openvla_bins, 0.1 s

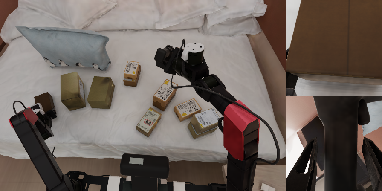R 91 -173 675, -44 -58 68, -39 81 43, 44. L -592 95 1003, -41 -41 81, 88 -42 23, 79. Camera 919, -2 -52 -85

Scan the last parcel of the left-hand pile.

128 128 128 128 128 128 0 128 128 128 128 128 128 100
